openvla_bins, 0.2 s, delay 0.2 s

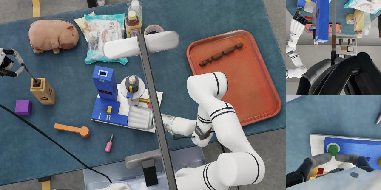R -9 104 1397, 1 19 98, -99 -11 3, 6, tips 4 100 114, -12 108 146, -14 79 83, -30 81 74, -49 81 77. L -391 -96 1160, 83 -5 56, -27 -91 32, 6, tips 2 96 114, 26 106 140, 27 71 84, 38 79 72, 51 86 60. Camera 1417, 0 -32 -95

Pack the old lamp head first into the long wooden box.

128 128 128 128 128 128 11 128 128 128 128 128 128 128 128 128 128 128 128 128 128 128 128 134 144 128 128 128 0 128 128 128 128 128 128 128 128 128 128 128 128 128 128 128
